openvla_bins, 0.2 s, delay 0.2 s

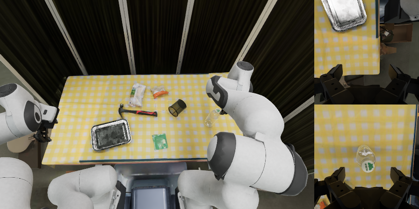R 363 12 1020, -1 53 85, -5 84 -53, 85. L -503 128 853, -3 54 84, -2 84 -54, 85. Camera 1111, 2 -54 -84

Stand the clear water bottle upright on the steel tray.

128 128 128 128 128 128 255 123 129 127 128 128 128 255
